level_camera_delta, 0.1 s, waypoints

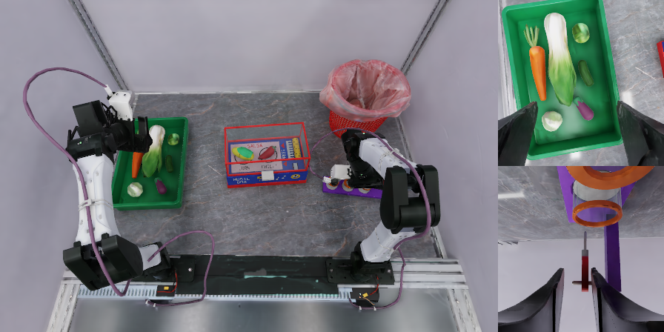R 407 863 415, 46 88 -9, 14 3 99, 27. L -352 690 491, 10 64 76, 99 1 -14, 81. Camera 949, -2 87 49, 100 3 0

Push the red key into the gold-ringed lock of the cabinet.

R506506505504500500499 L501501500501500499500
